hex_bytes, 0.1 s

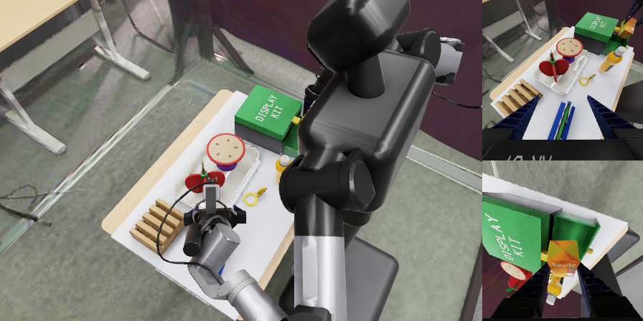R 258 1041 880, -31 94 -9, 92 28 -26, 49. L -72 971 475, -4 64 77, 100 0 5, 103. Camera 1182, 0 84 55, 100 0 0

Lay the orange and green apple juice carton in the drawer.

8158158167F67F282CED0800800800800800800000
